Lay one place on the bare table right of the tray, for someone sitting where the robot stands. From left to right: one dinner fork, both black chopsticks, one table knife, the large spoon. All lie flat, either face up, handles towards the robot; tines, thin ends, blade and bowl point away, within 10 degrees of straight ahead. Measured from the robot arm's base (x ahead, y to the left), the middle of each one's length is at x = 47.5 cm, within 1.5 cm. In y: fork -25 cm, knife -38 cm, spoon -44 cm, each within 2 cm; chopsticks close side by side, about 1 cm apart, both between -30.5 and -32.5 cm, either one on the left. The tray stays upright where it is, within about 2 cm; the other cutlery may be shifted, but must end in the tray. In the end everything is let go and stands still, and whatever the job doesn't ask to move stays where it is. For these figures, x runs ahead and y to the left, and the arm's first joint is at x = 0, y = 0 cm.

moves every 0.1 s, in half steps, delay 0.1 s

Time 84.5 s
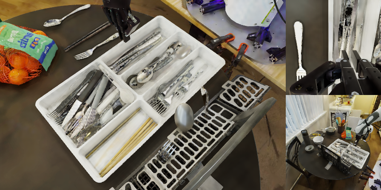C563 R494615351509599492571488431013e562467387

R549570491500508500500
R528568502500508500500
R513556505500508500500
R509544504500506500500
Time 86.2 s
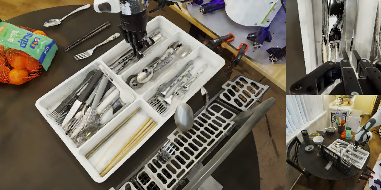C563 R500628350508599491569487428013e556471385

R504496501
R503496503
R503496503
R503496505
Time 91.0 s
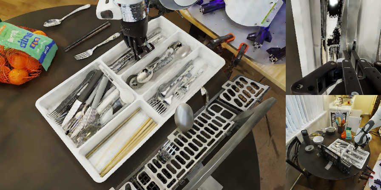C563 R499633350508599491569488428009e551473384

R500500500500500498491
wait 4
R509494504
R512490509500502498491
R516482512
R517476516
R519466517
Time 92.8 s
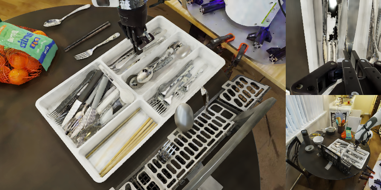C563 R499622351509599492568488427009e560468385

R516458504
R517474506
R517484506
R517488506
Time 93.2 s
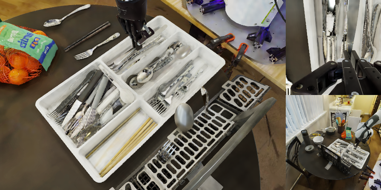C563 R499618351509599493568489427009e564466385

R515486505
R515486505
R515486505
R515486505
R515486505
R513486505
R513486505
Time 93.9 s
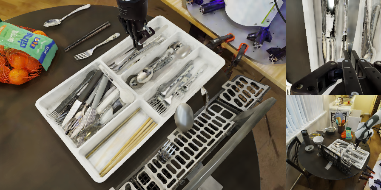C563 R500618351509599492567488427009e565466385

R509488504
R508490502
R506492501
R504494501
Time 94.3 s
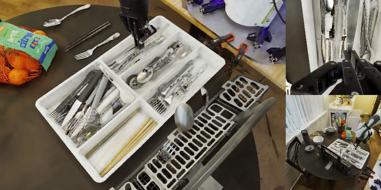C563 R501618351509599492567488427009e566465386

R503494503
R503494503
R504494501
R504494501
R504494501
R504494501
R504494501
R504494501
R502496500
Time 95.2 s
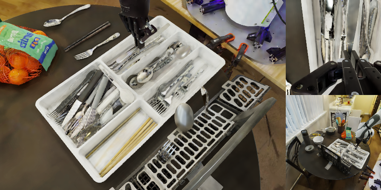C563 R501617351509599491568488427009e567465386

hold
hold
hold
hold
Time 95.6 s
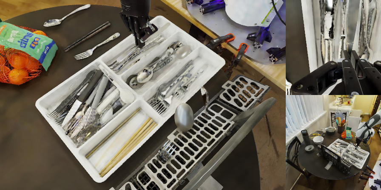C563 R501617351508599491568488428009e567465386

hold
R490498508500516500491
R480496516502532500491
R462492530506562501491
R446488539508584502491
R433486544510596502491
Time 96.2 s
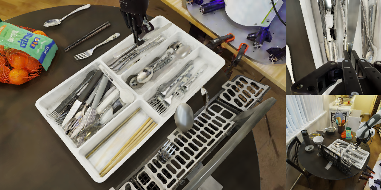C563 R499616355507599491549488414009e567465387

R426486545510602502491
R424488546512602501491
R426490545512604501491
R427492543513604499491
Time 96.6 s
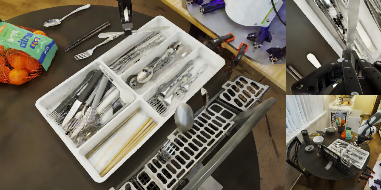C563 R489613362502600492500492400009e567465388

R429496541513604499491
R427500541513604497491
R427504543513604497491
R426508545511604496491
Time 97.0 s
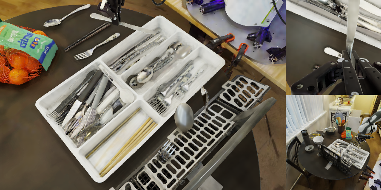C563 R481609369499600496449496414009e565465389

R424510546509604496491
R424512546507604495491
R424514546507604495491
R424516546507604495491
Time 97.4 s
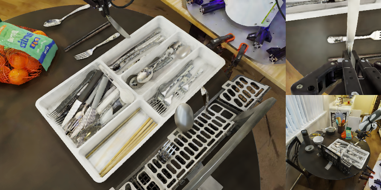C563 R472608376499600497413497451009e561467389

R424518544505606497491
R424520544505606497491
R424520544503606497491
R427524541503606497491
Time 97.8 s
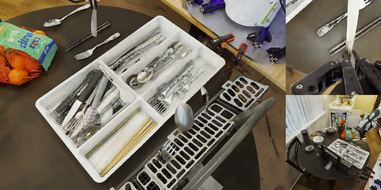C563 R463607383498600498400498501009e557470389

R428526539503606497491
R432534536503606497491
R437540533503606495491
R442554530505588495491
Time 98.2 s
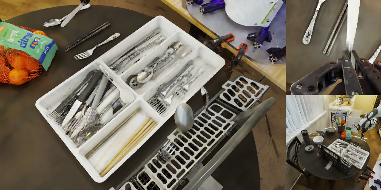C563 R455608389498600498414500552009e551473388

R444564528505570495491
R452594522505544497491
R459622519505524497491
R466624515506512499491
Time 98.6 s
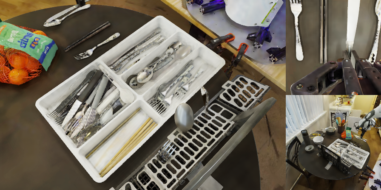C563 R451616392501600497431502573009e544479387

R468618513508508502491
R471594510505506503491
R472572506505504503491
R474554504503502505491
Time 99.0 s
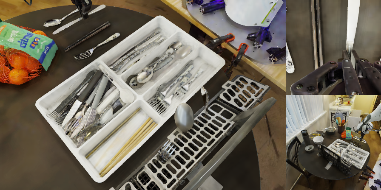C563 R450629393502600499433502574009e537485385

R474546506503502505491
R476536507503502505491
R478532507503502505491
R480528506503502505491
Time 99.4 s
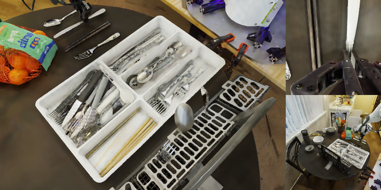C563 R450632393502600499433502575009e535488385

R480526506
R482524506
R482524506
R482524506
R482524506
R482524506
R485522505
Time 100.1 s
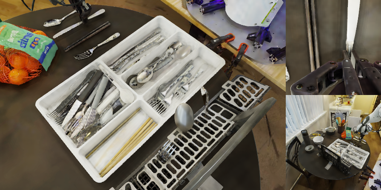C563 R449632393501600499434501575009e534488385

R489518504
R493510503
R496504501
hold
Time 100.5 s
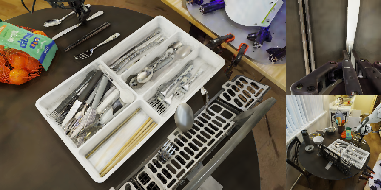C563 R447634393500600500434500575009e533490385

R502504500
R504504501
R504504501
R504504501
R504504501
R504504501
R504504501
R504504501
R504504501
R504504501
R504504501
R504500501
R504494501
R504494501502498498515
R504492501502498498515
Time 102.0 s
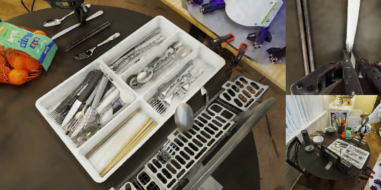C563 R447634393499600500434500575009e533490385

R504490501502498498515
R504488499502498498507
R508468500
R513450499
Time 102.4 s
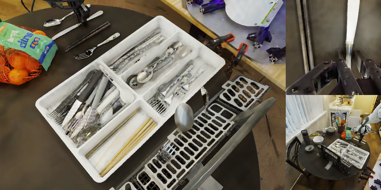C563 R447634393499600500434500575024e533490385

R516408500
R522370501
R531338501
R537320500
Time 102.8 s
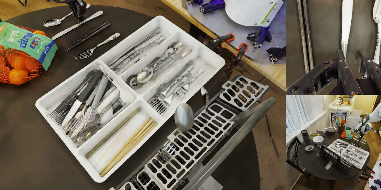C563 R444624393497600500434498575024e537485385

R543322500
R545334500501500494500
R547372502501500494500
R547406502501500494500
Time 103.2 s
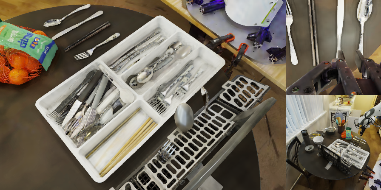C563 R444601393497600500434498575024e547476387

R544444504502498492500
R542470503504498493500
R538482505504498493500
R536486504504498493500
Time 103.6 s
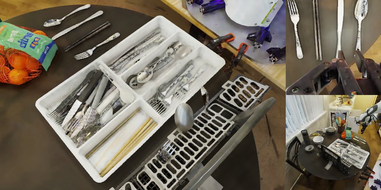C563 R445596393497600499434499575024e551473388

R534484504504500493500
R532482503503500495500
R532482503503498495500
R532482505503498495500
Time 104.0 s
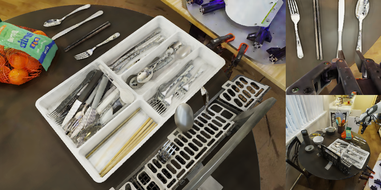C563 R445597393497600499434499575024e551473388

R532482505503498495500
R530482505503498495500
R530482505503498495500
R528482502
R526482502
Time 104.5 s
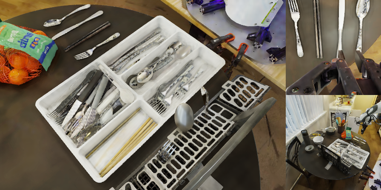C563 R446596393498600500434499575024e551473387

R524484501
R524484501
R524484501
R524484501
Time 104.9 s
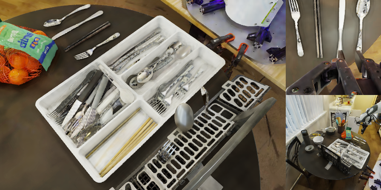C563 R446596393498600500434499575024e552473387

R522484501
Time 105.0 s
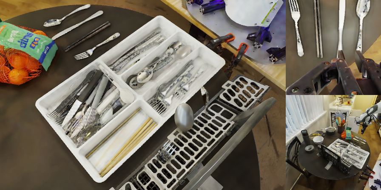C563 R446596393498600500434499575024e552473387

done
